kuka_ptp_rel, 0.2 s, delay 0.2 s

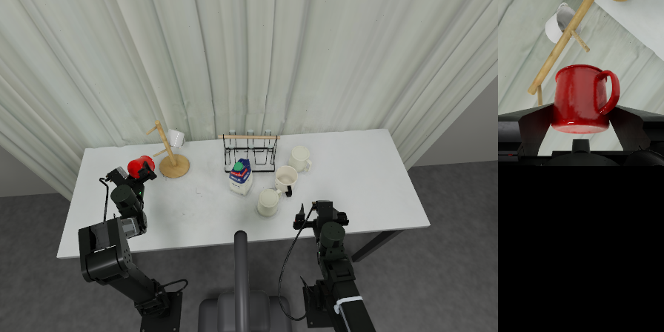R joints 5 32 12 0 5 2, 272 -251 243, 94 0 -34, 0 100 0, 83. L joints 17 97 34 55 11 -31, 442 362 238, 98 10 -16, -17 81 -56, 67. Camera -100 -9 1111, 53 -3 -85, -4 -100 1

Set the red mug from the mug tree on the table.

R: GRIP(83.8)
L: PTP_REL {A1 -0.53, A2 1.87, A3 0.96, A4 -4.32, A5 -0.86, A6 4.02}
L: GRIP(26.8)
